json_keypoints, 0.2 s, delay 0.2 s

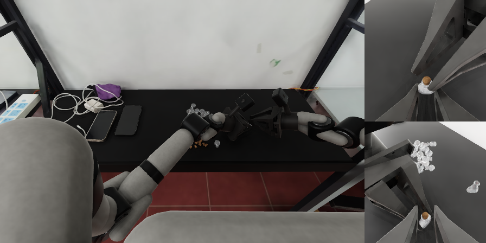R 504 -177 56, 44 80 -41, 88 -48 0, 19. L 503 -164 28, 30 -84 -45, -94 -33 1, 18. Base. Camera 64 62 499, 70 1 -72, 1 -100 0
{"right": {"points": [452.0, -273.4, 105.0, 487.4, -167.8, 56.4, 521.5, -186.4, 56.4]}, "left": {"points": [467.7, -62.9, 81.9, 485.2, -170.7, 28.6, 521.3, -157.9, 28.3]}, "base": [0.0, 0.0, 0.000]}

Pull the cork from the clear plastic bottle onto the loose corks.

{"right": {"points": [452.0, -272.9, 105.3, 490.6, -169.2, 56.5, 517.9, -183.9, 56.5]}, "left": {"points": [467.6, -63.0, 82.0, 488.3, -169.6, 28.6, 518.2, -159.0, 28.4]}}
